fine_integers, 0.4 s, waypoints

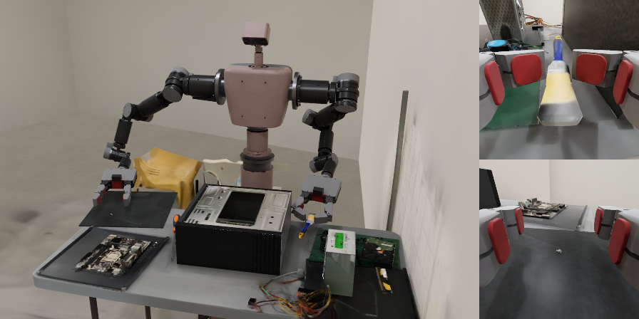R 459 -530 68, 95 28 -11, 28 -96 0, 106. L 428 294 60, 94 -15 -30, -16 -99 1, 0. Camera 2072 432 912, -91 -23 -34, -24 97 0
45921,-53015,6801,-21837,-3158,-19612,10600,42764,29376,6010,24503,-1871,17973,0

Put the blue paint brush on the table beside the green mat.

45937,-53014,6817,-21830,-3143,-19625,10556,42249,29493,5472,24758,-1673,17926,0
